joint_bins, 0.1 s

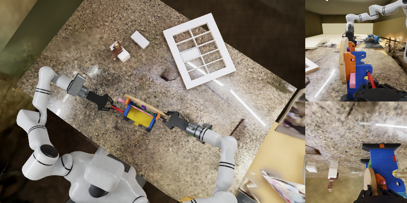R joints 48 65 -137 -59 -24 -74 260, 360 -84 143, -3 88 -48, -100 -4 -2, 19. L joints -17 -88 79 63 65 104 273, 279 151 129, 4 -95 -30, -100 -4 1, 14. Camera 292 -54 1163, 10 5 -99, 48 -88 1

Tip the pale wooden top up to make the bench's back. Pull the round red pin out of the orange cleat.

128 128 128 128 128 128 128 79 128 128 128 128 128 128 128 0
